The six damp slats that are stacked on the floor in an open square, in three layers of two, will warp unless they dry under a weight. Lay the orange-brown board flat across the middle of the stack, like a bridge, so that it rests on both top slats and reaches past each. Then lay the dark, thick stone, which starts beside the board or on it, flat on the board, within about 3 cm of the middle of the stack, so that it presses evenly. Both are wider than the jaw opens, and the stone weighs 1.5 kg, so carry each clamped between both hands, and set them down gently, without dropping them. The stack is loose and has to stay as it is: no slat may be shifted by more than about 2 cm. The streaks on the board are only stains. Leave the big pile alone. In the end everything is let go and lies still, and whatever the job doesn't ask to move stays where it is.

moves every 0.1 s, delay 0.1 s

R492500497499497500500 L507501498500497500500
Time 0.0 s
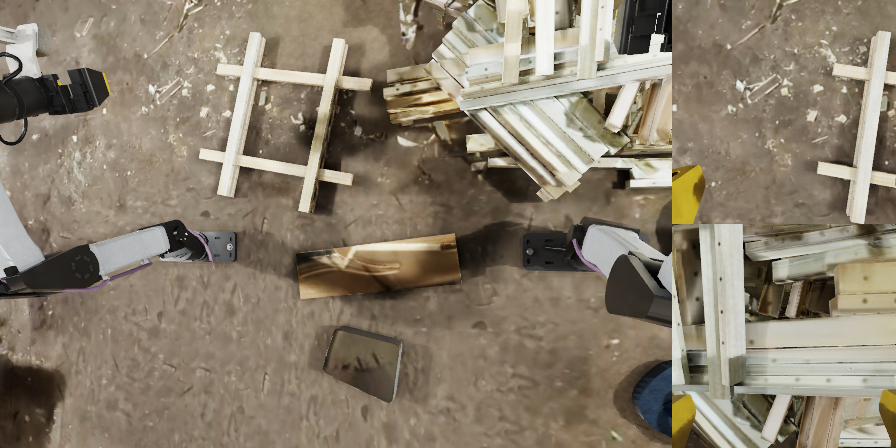C573 R559649321499588548600502499094 L341645328502586550600500496094

R485501495498493500500 L514503496500495500500
R473501491497488500491 L533504494500497500500
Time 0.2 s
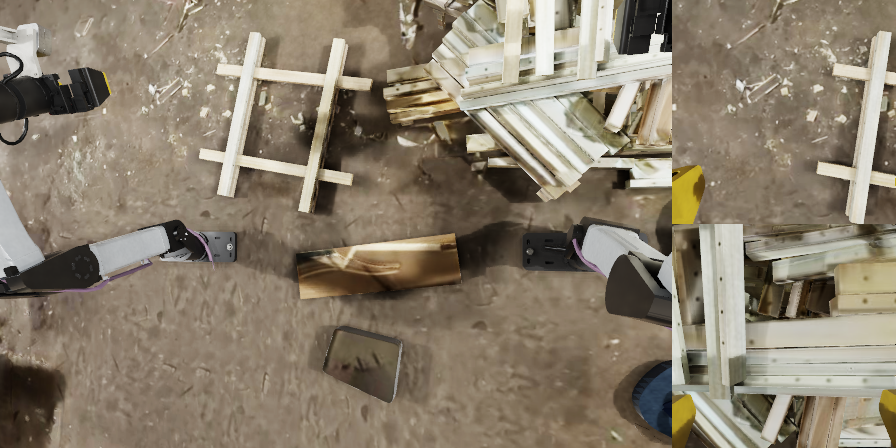C573 R558649321499588548600502499094 L341645328502587550600500497094

R464501487496484499491 L545503492501500500500
R455503482496479499487 L558504488502502499500
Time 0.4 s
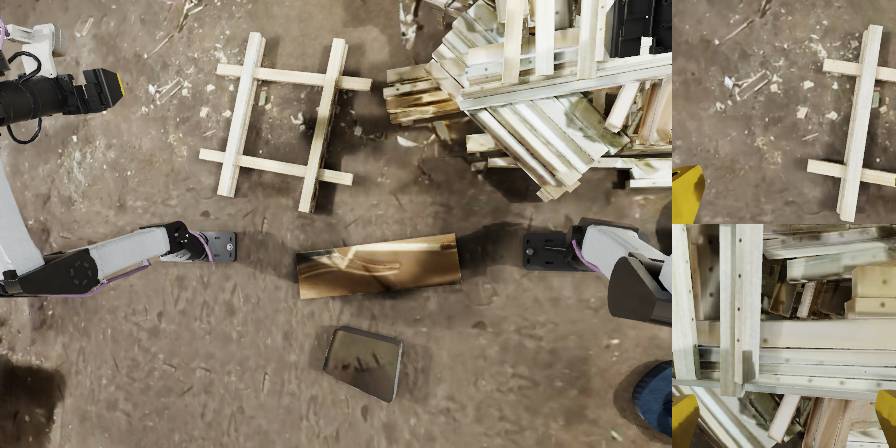C573 R554649321496588547600502506088 L348647327503587548600500494094

R451505478496476498492 L563507486501502499500
R449509474496474498487 L566512482500503499500
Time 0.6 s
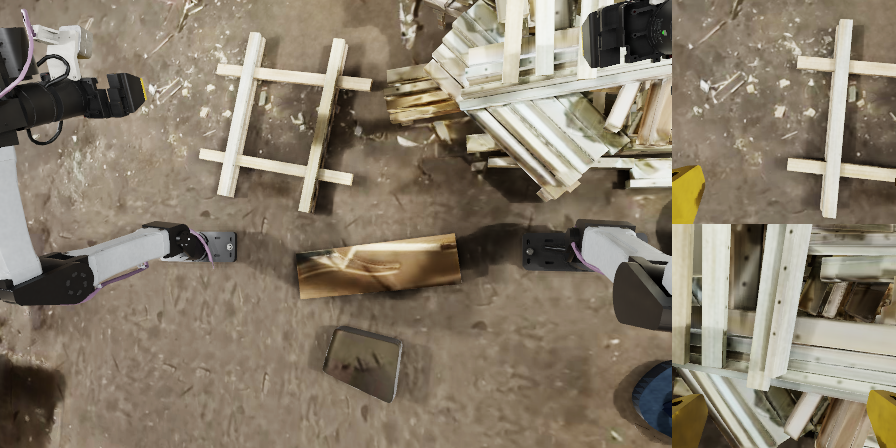C573 R546649320491589545598501518080 L360648325506588548599500487094

R449513473495472497491 L566515481500503499500
R452518471495471497485 L562521475499504499494
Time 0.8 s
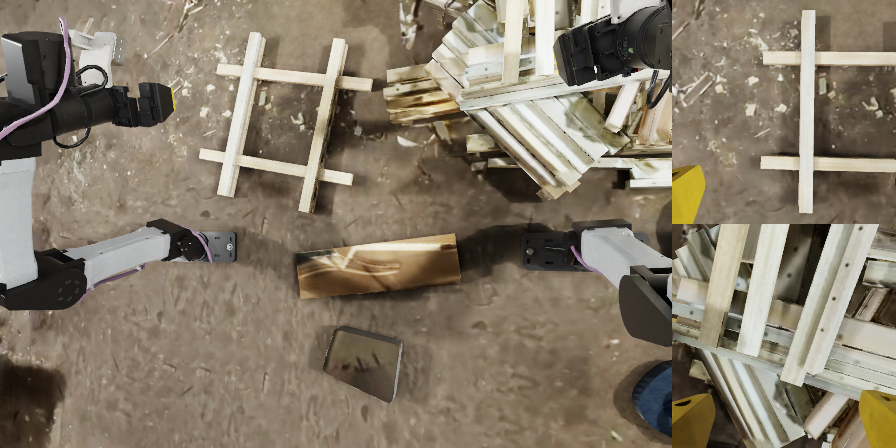C573 R537650317485589542595501532072 L373651321510588546598500480094

R453520471496471496490 L561524472498504499494
R455523468497470496485 L557528466498505500494
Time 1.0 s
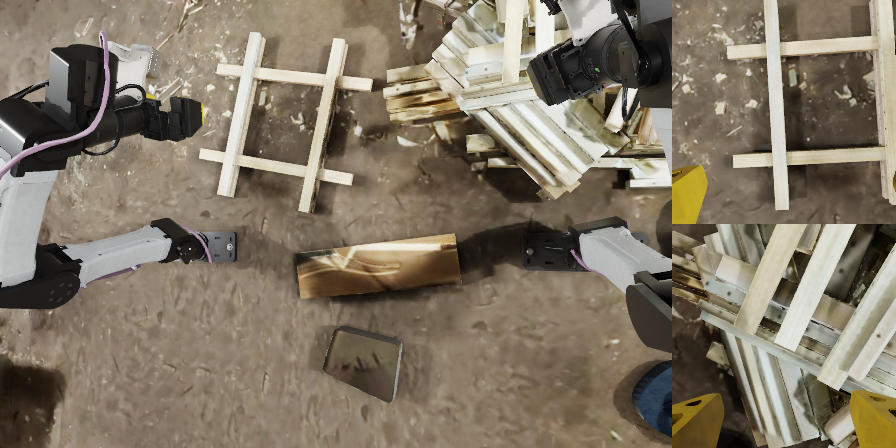C573 R529653312480591536588501547062 L384654315513589544596500472091

R455523468499470497490 L555531462498505500500
R460528466500470497485 L548535456498505500500
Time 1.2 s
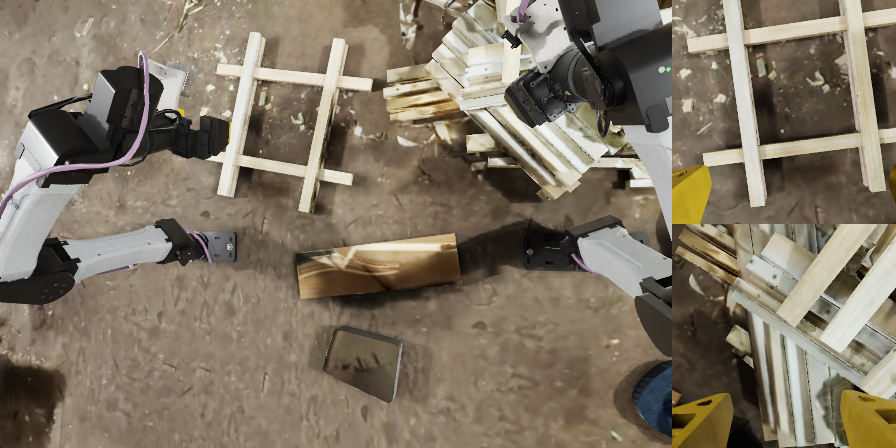C573 R519659306475593528576501565050 L397661306517590540593499463087

R463531464500471497490 L543535453498505500500
R467534461501471497486 L535536448498505499500
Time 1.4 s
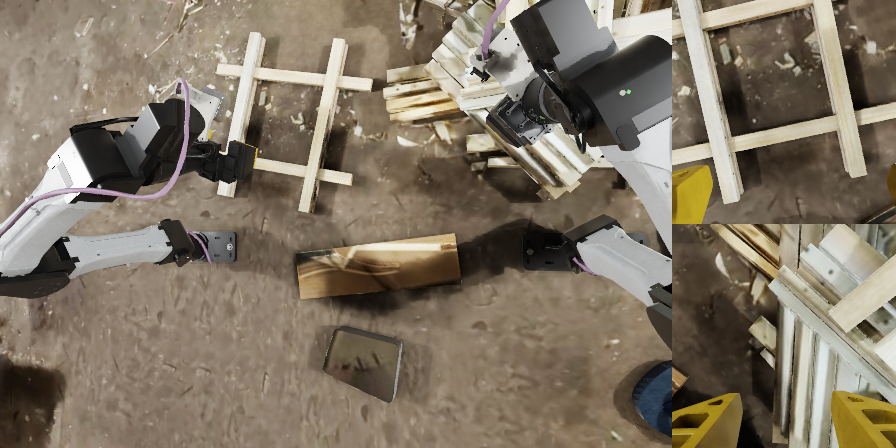C573 R514663301473593524567501574043 L403666299518591538591499458087

R469536460501472497490 L531537445499505499500
R473538459502473498486 L523540442499504500494
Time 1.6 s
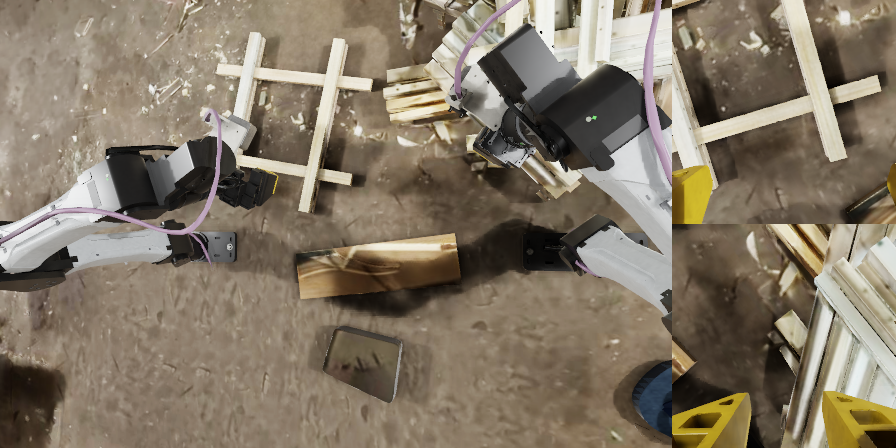C573 R509669294471594518554500584034 L409672289520592534587499451087

R475539459502475498491 L519541441499504500494
R478540458502477499488 L513541440499503500500
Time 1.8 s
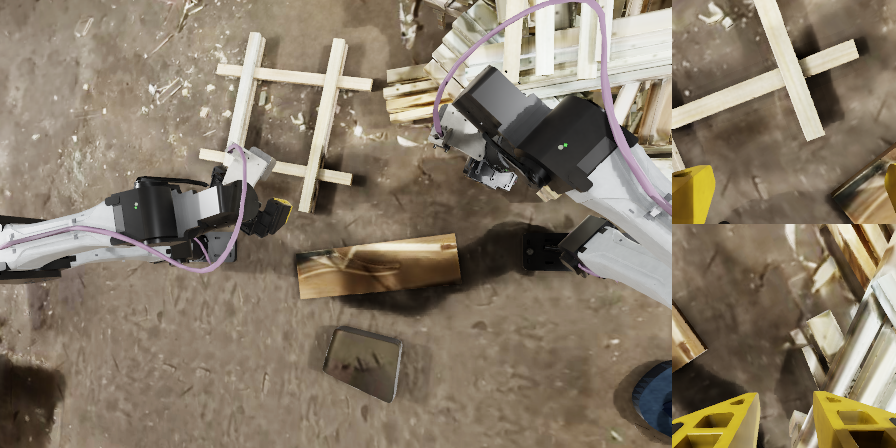C573 R504676286471595513540500592025 L413679278522593531583499445083

R480541458502478499492 L509541439499503500500
R483542457501480499489 L504539438499503500500
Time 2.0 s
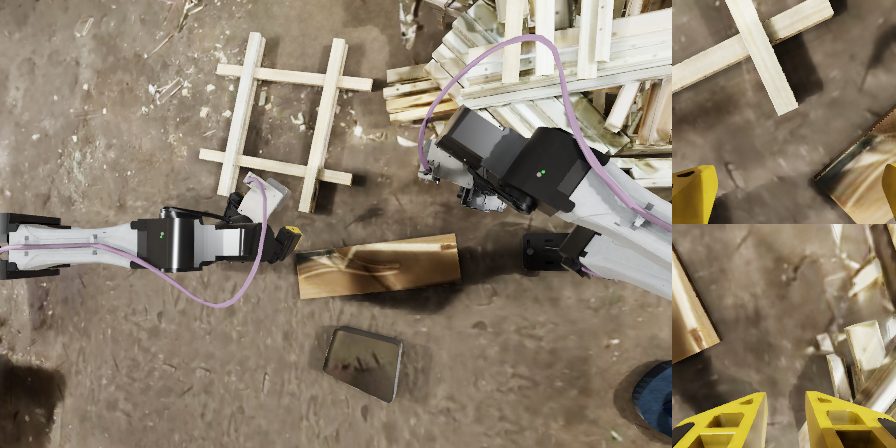C573 R501685277472596507522499598016 L415688264522593528579499439081

R485542457501481500493 L500539438499503500500
R489541459501483499494 L496537442500503500500
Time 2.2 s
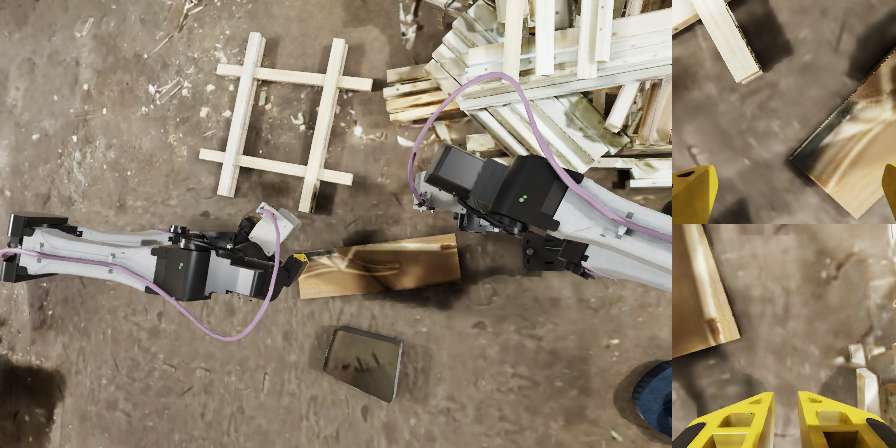C573 R499691271473596504512499599010 L415693255523594526576499435081

R492540461500485498500 L493535447501503501500
R497531469500488497495 L492525461501503501495
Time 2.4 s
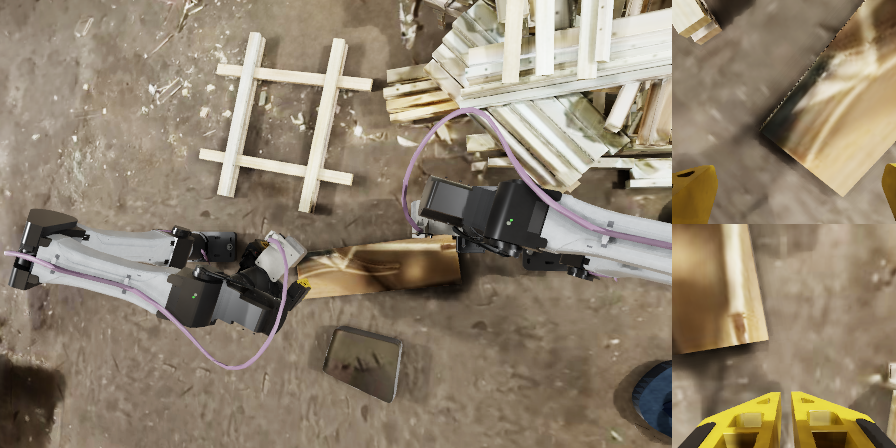C573 R498698263474597500500500600003 L414700244524594523572499431081

R501525475499491496500 L493516472502503501495
R502514487500495498500 L495506488
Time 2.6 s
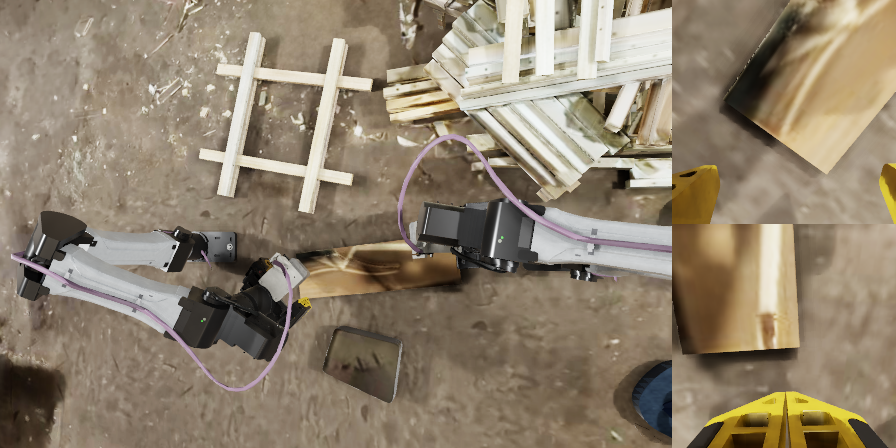C573 R498703258476597498492500600000 L413704236524595522569499427078

R502507494 L496503498502498501500
R502503499 L496501504503497501500
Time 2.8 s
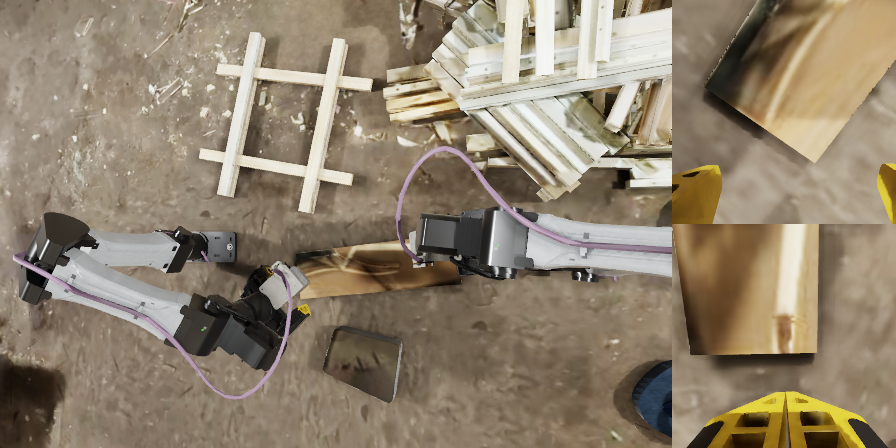C573 R498705256477597497489501599000 L413705233525595521568498427077

R503503499 L496501505503498502500
R504503499 L495501505503499502500
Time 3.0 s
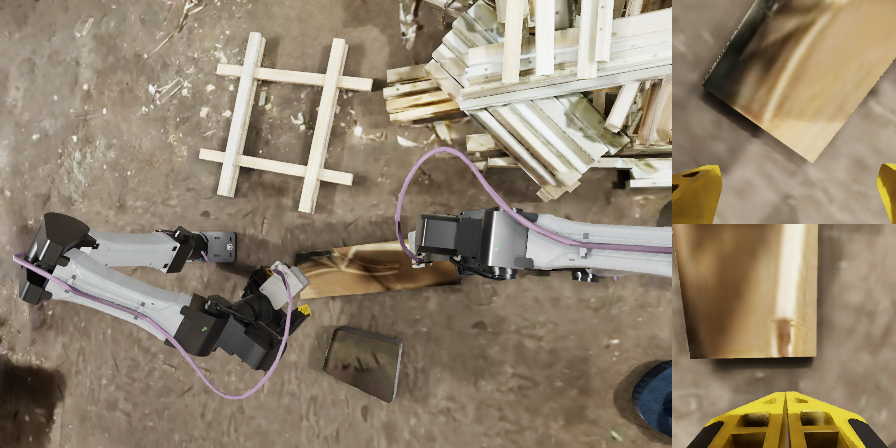C573 R497705256476597497489500599000 L413705233525595521569498427077

R505503499 L495501506504499502500
R505503499 L495501505503499502500
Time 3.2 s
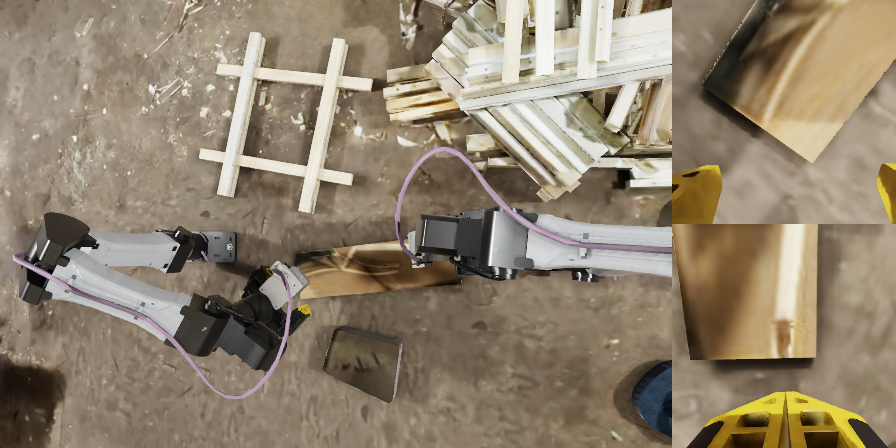C573 R497705256476597497489500599000 L413705233525595521569498428077

R504502499 L495501505503499502500
R504501500 L496500504503500502500
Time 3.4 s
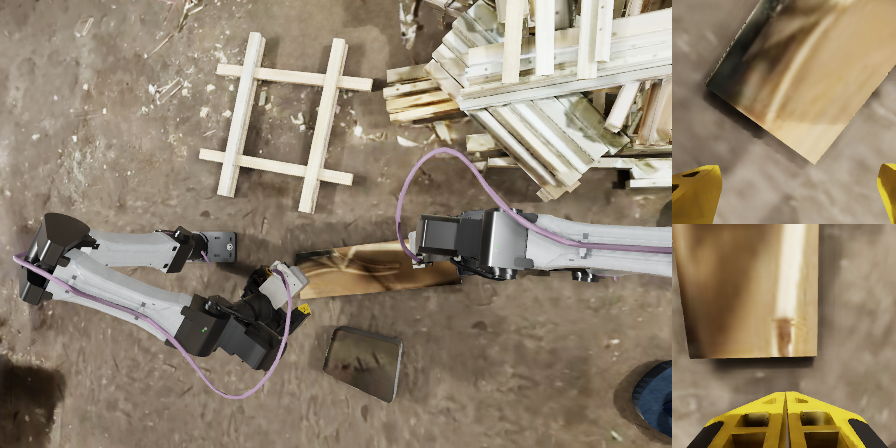C573 R497706255476597497489500599000 L412705234524594522569499428077

R503501500 L497500503
R503501500
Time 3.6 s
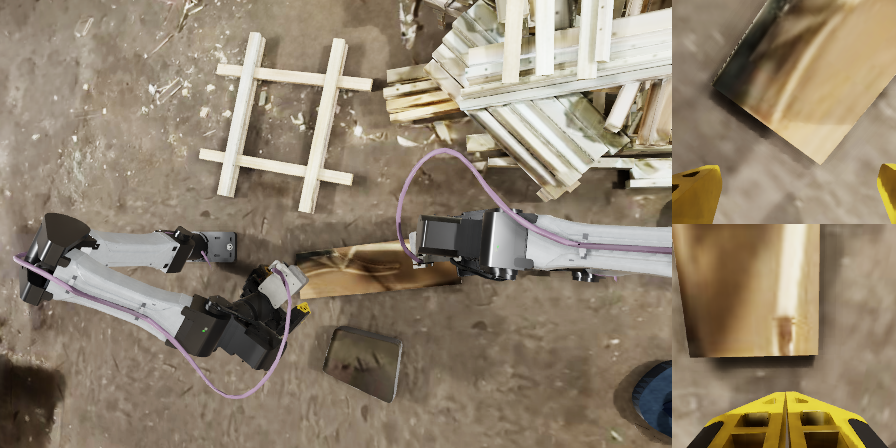C573 R498706255477597497489500599000 L412705234523594523570500428077

hold
hold
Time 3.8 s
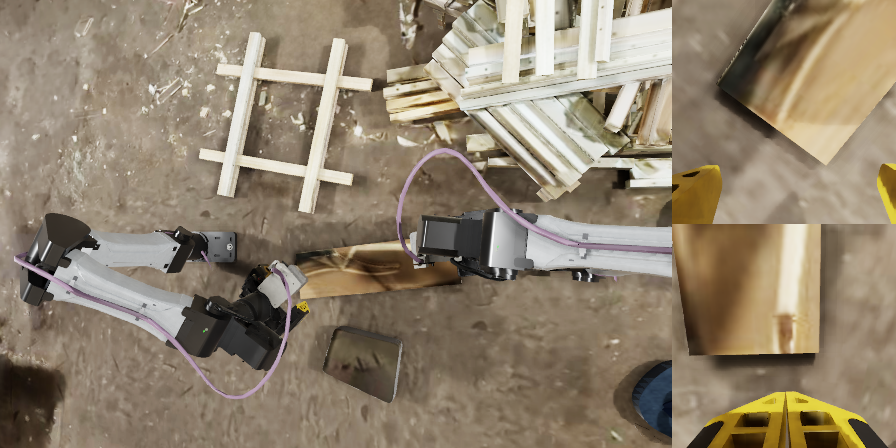C573 R498706255478597497489500599000 L411705235523594524570502428077

hold
L501499499
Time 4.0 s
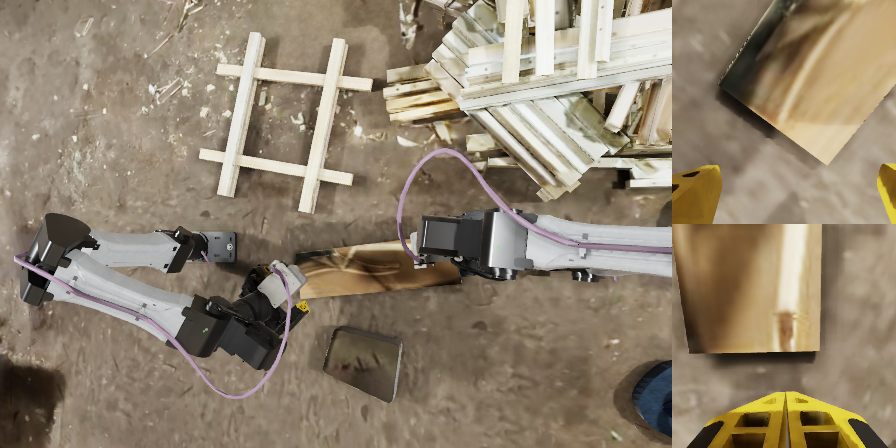C573 R498706255478597497489501599000 L411705235523594524570502428077

L501499499
L501499499
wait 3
R495505499500501504500 L508507494498501498500
R492511497500501508500 L515514488497501496500
R493520495500501508500 L516524487497502496500
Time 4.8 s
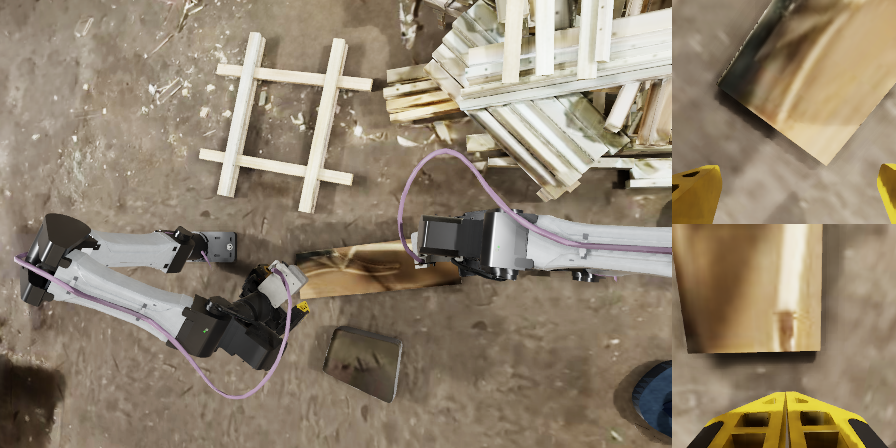C573 R499708255477597497490500599000 L412706234523594524569501428077

R494524494500501508500 L514531487498502497500
R494524496500500506500 L507530493
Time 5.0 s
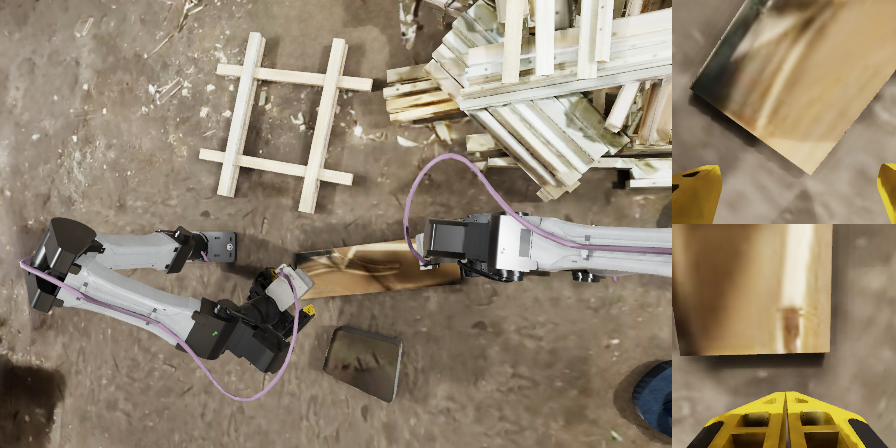C573 R500712254476597497489500599000 L414709232524594523569500428077

R493522498500500504500 L503528496499501499500
R493515499500500503500 L500520499499500500500
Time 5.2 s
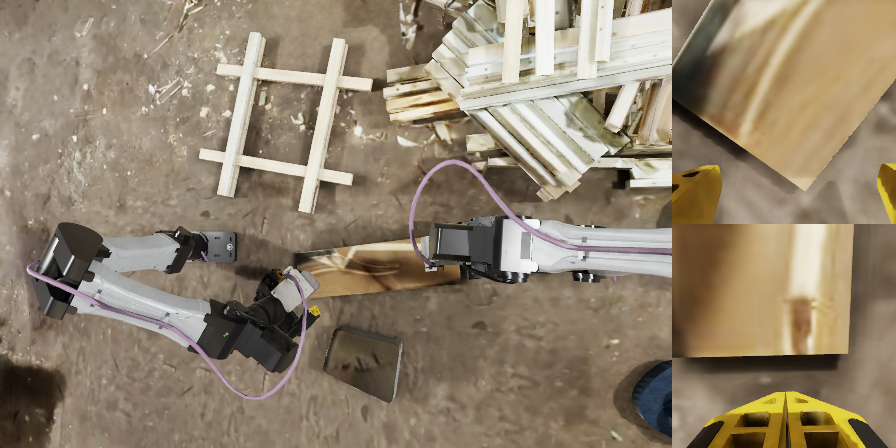C573 R501717253476597497489501599000 L414714232524594523569501427077

R494512499500500501500 L499515500500500500500
R495506499 L499510501
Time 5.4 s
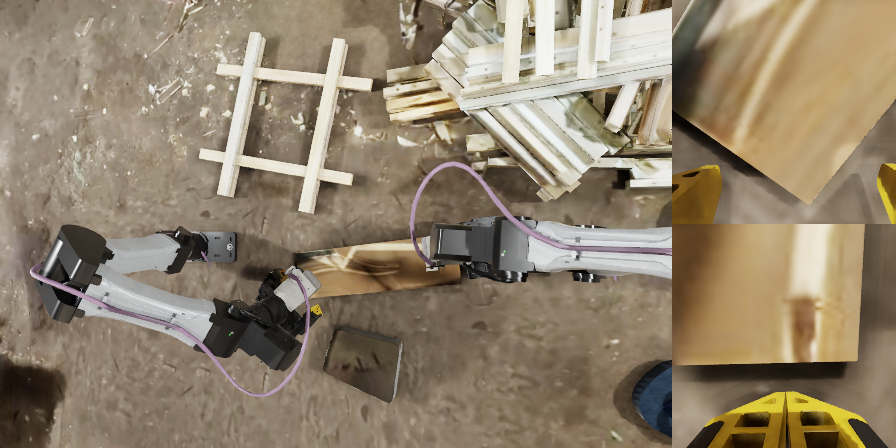C573 R501719253476597497489501599000 L415717232524594524569501427077

R494502499 L498508501
R495500499 L499506501
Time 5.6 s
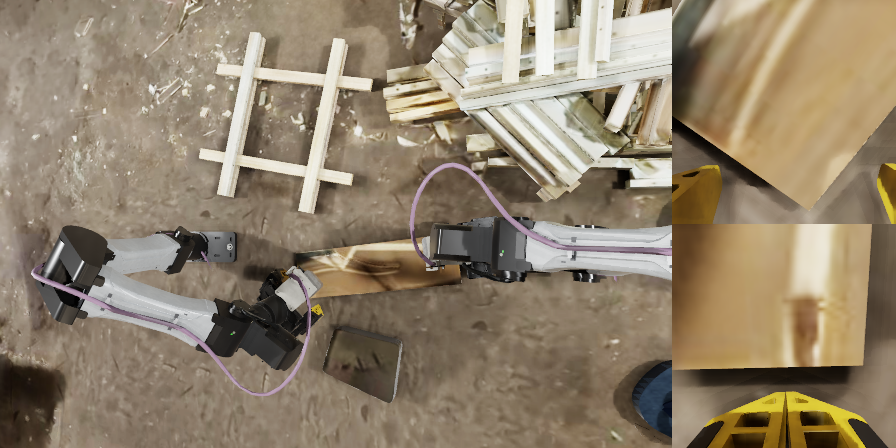C573 R501720253476597497489501599000 L414718231524594524568501427077

R495500499 L499505501
R496500499 L498505501
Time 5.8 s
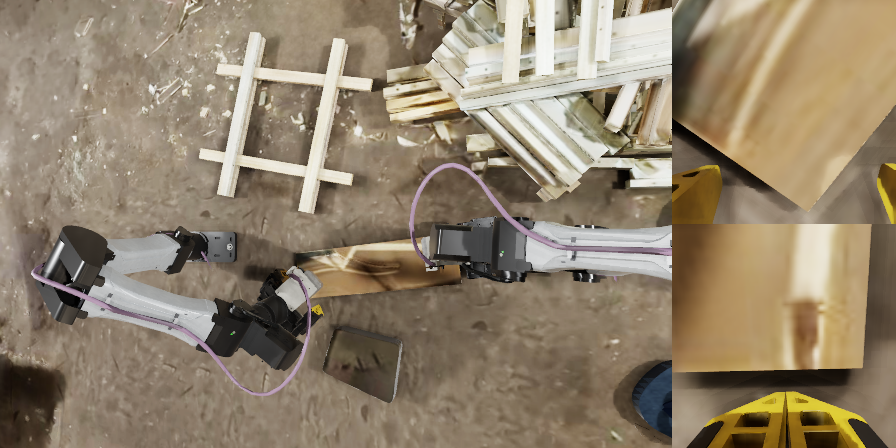C573 R501720253476597497489501599000 L415718231524594523568501427077

R496500500 L498505501
R497500500 L498505501
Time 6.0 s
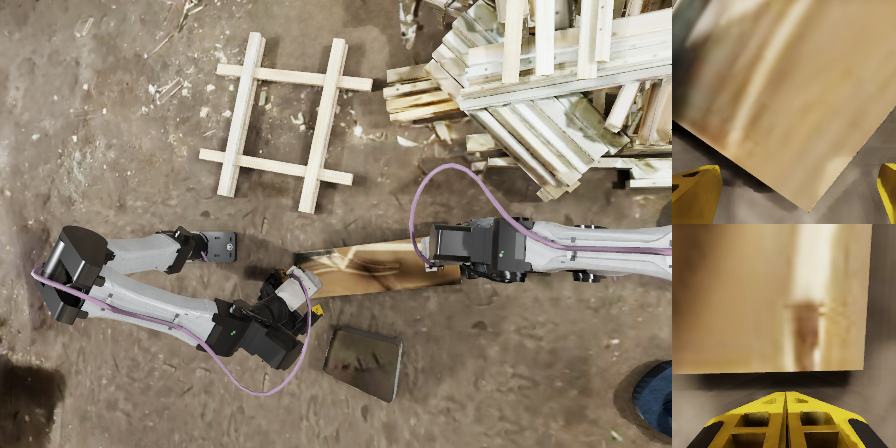C573 R501720253476597497489501599000 L414718231524594523568501427077

R498500500 L499503501
hold
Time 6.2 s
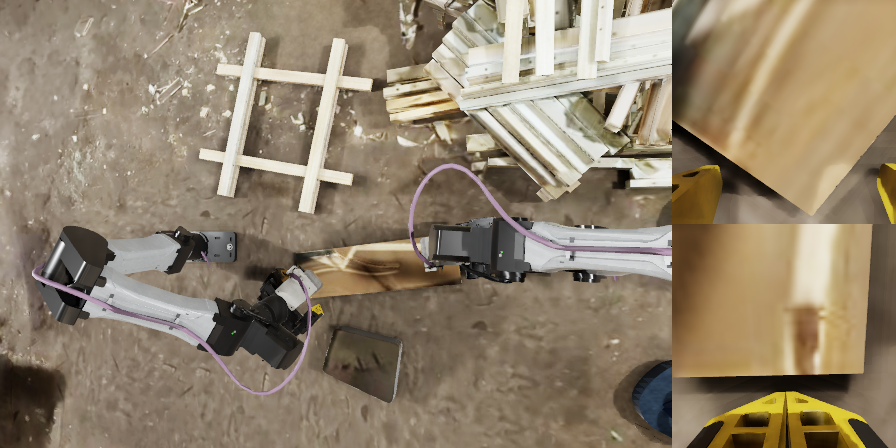C573 R500721253475597497489501599000 L414718232524594523568501427077

L499502501
L498502501
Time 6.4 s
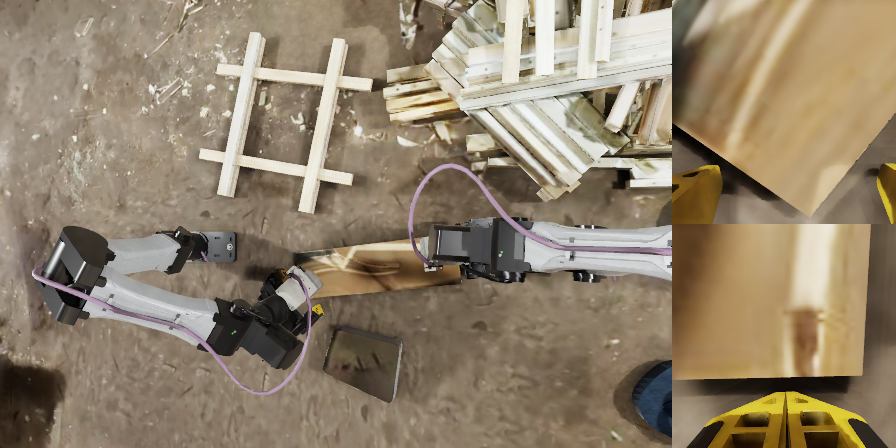C573 R500720253475597497489500599000 L415718231525594523568500427077

L498502501
L498502501
L498502501
L498501501
L498501501
L498501501
R495498499499500504507 L498498500500500501495
R489497499499500507500 L499495500500500501495
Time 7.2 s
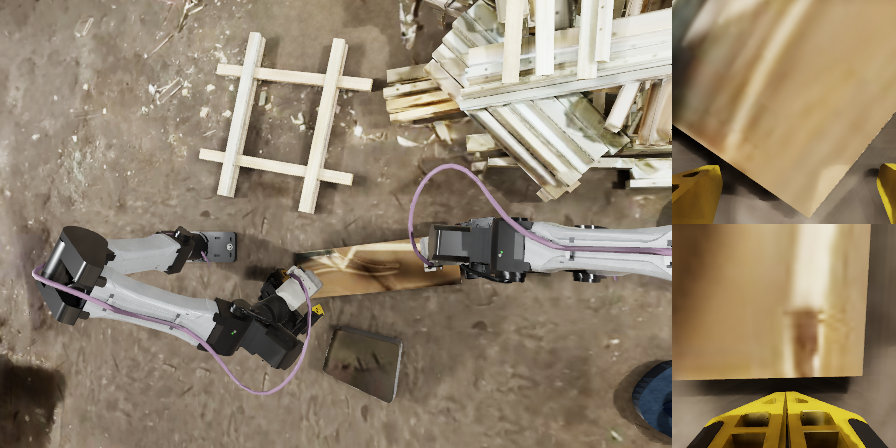C573 R500720253475597497489500599000 L415719231525594523568500427076

R487496499499500509500 L499495501500500501494
R488495499499500510500 L500495501500500500494
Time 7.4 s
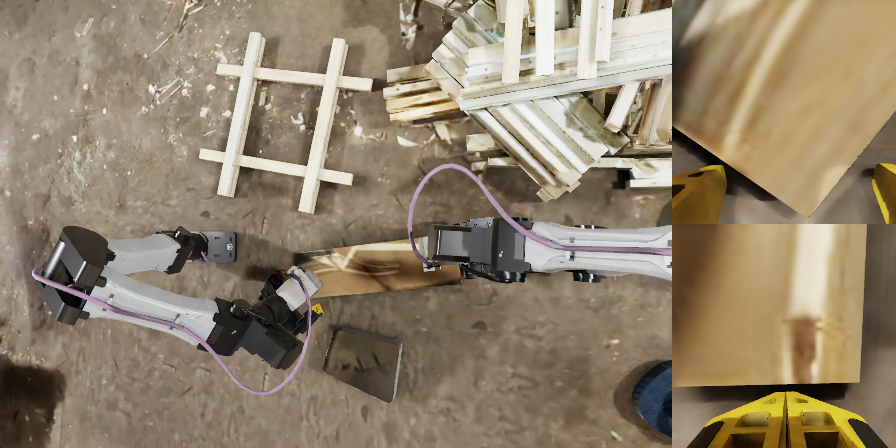C573 R499720253472596497489500599000 L415719231525594523568500427072

R486492498498500510500 L505493500500500498494
R483490497498500511500 L510491500500500496494
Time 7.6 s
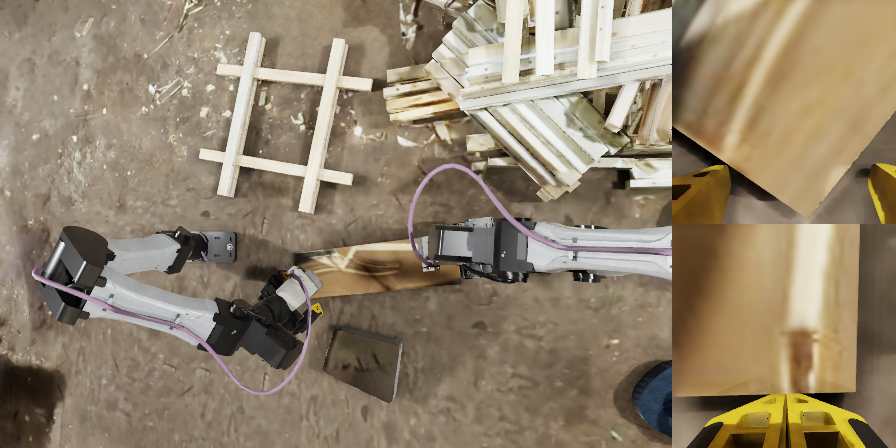C573 R497720253469595497489499599000 L415719231525594523568500427067

R470482495497499516500 L521486499500498490494
R457473494496498522500 L532480498500498484494
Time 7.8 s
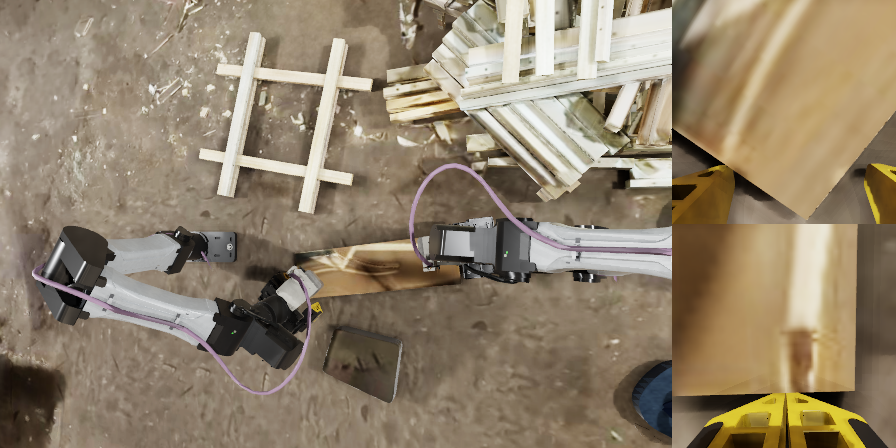C573 R497720253468595497490499599000 L415719231525594523568500427063

R446463492495496528500 L542474499500497479494
R434452490495495535500 L553467499500495474494
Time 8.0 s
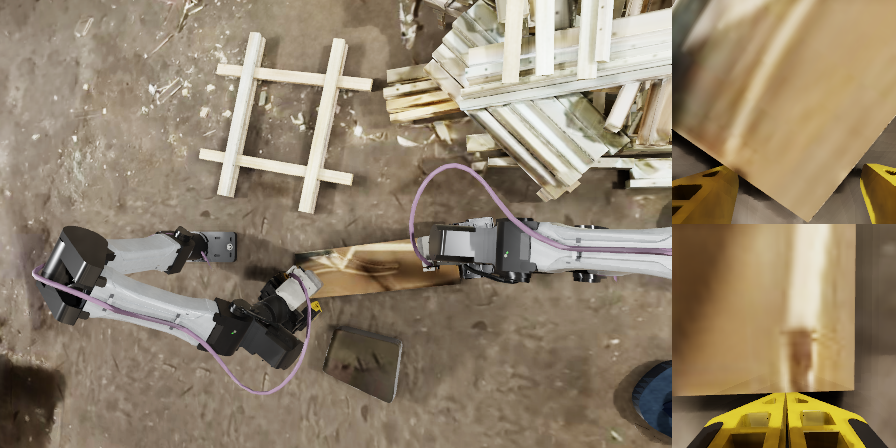C573 R497720253468595497490499599000 L415719232525594524569500427059

R433439490495495536500 L554453500500495472494
R432427490495495537500 L556439500500495471494
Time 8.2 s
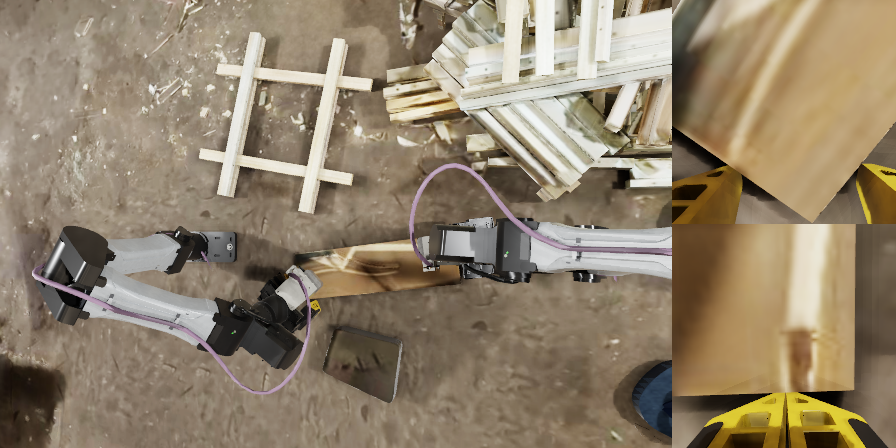C573 R497720253468595497490500599000 L414719232525594524569500428056

R435417490495495536500 L554427501500496471494
R439412490495495533500 L553417500500496471494
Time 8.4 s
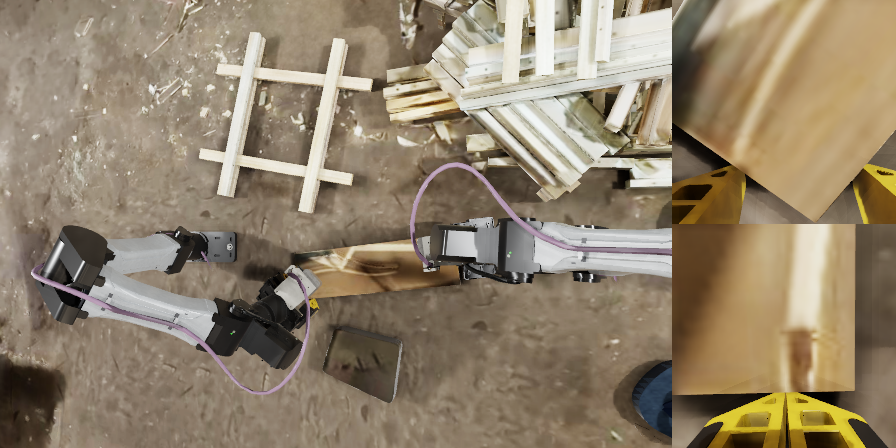C573 R497717253466594497490500599000 L414717232524594525569502428053

R441410491495494533500 L553414502500497471495
R442410493496493533500 L554415504500498471495
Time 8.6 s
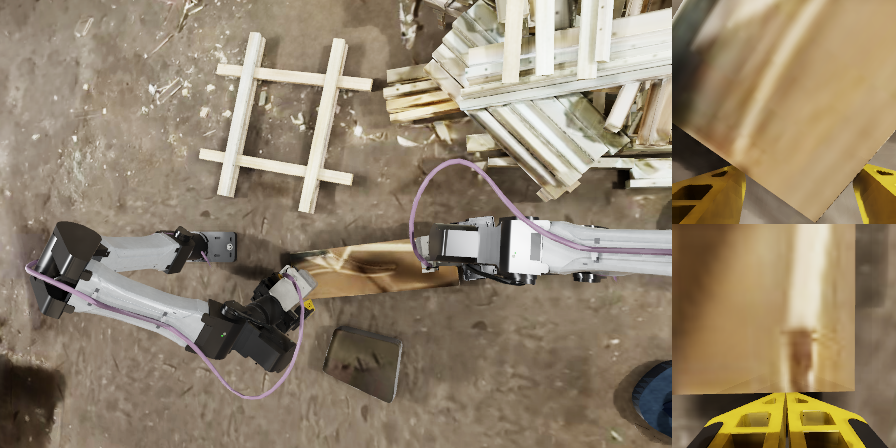C573 R496711253466594497490500599000 L414711232523594525569502428053

R441414502497492534500 L557418512500500469507
R440418510498491535500 L559421521500502468500
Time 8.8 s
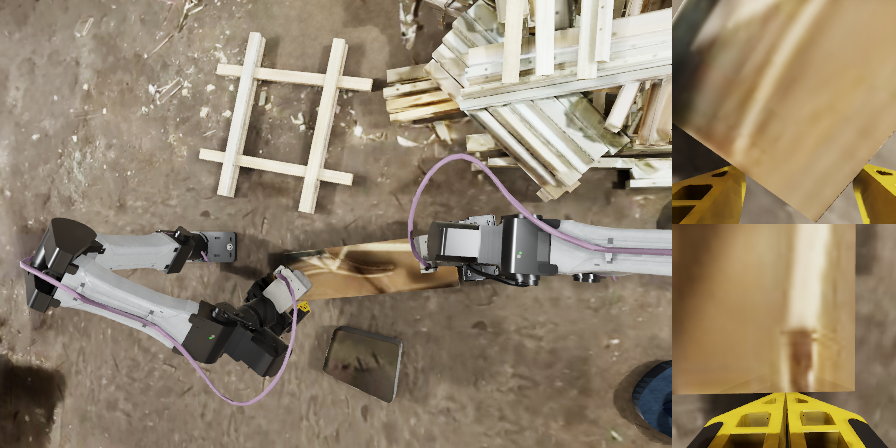C573 R497704254466594496489500599000 L414703233524594525569502427053

R436431523499491534500 L558431534500505468500
R433441533501491533500 L557439541500508467500
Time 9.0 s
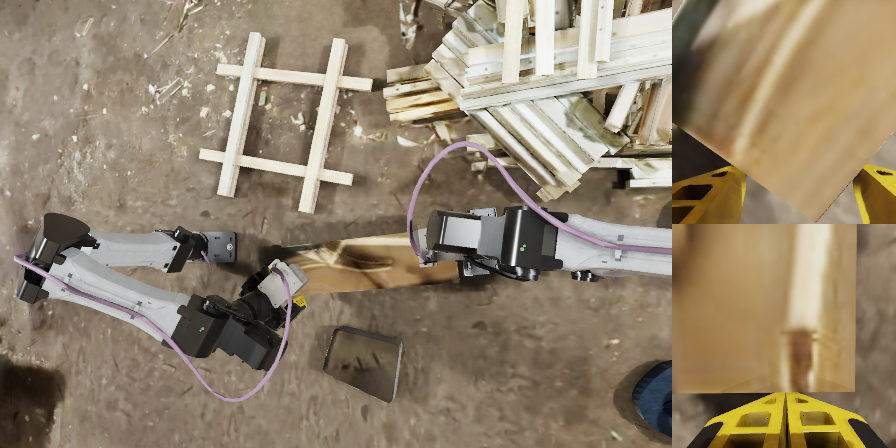C573 R497700258466594497492500600000 L414699239524594525568502427053

R430449540502492533500 L556444547501510465500
R427450544504491534500 L556447549502512464500
